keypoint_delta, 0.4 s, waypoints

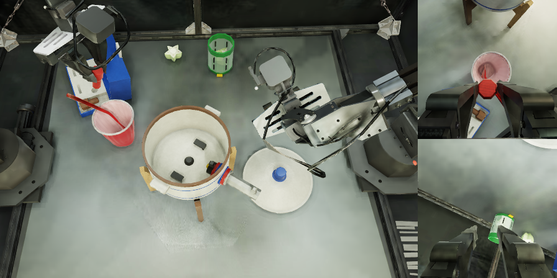R 151 623 401, -7 69 72, -87 32 -39, 25. L -230 544 421, 26 92 -28, -51 -12 -85, 22. Camera 778, 0 90 44, 100 0 0

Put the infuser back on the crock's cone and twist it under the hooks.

R450492644512548445515535453 L583422400501517558475508521
